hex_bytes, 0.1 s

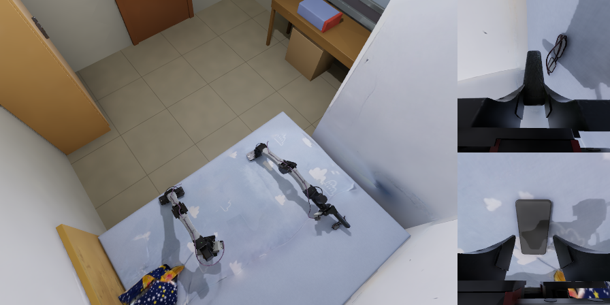R -145 1990 196, 36 93 6, 14 1 -99, 87. L 787 1938 433, 68 30 -67, -22 95 21, 37. Camera 2039, 0 90 43, 100 0 0

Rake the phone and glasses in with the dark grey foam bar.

80080080080080080000B80387E81A7EB8027FBFFF
